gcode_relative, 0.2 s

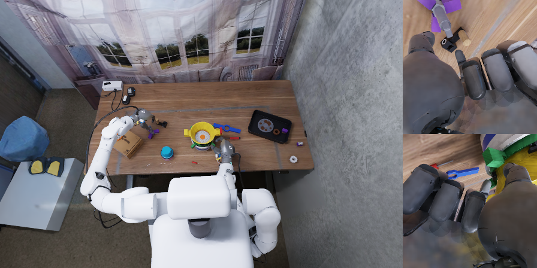R 424 -103 122, 44 43 -79, -71 70 -1, 30, tips -51 -147 230, -49 -186 232, -17 -148 130, 6 -146 128, 25 -145 122. L 574 298 123, 7 18 -98, 96 -27 1, 41, tips -81 141 220, -83 193 220, -37 148 124, -17 150 123, 3 155 118. Camera -130 -5 1335, 46 -2 -89, -5 -100 -1

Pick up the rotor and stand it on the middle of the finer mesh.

T1 G91 G1 X0.0 Y0.0 Z0.0 A0.0 B0.0 C0.0 S32.2
T2 G91 G1 X1.6 Y4.0 Z-0.6 A0.7 B0.0 C-0.2 S40.0
